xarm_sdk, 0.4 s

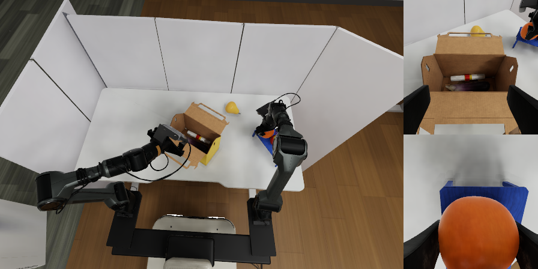R 382 -355 99, 6 -7 -100, 56 -82 9, 71. L 224 82 305, 69 -43 -58, -53 -85 0, 89. Camera -153 -38 1067, 46 2 -89, 5 -100 1
right.set_servo_cartesian([382.2, -355.0, 98.7, 174.9, -0.5, 34.5])
right.set_gripper_position(605)
left.set_servo_cartesian([224.0, 81.8, 305.4, 179.8, -54.8, -31.8])
left.set_gripper_position(754)

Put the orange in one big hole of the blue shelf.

right.set_servo_cartesian([383.3, -356.8, 89.8, 175.1, 0.0, 34.5])
right.set_gripper_position(751)
left.set_servo_cartesian([224.0, 81.7, 305.5, 179.7, -54.7, -31.8])
left.set_gripper_position(761)
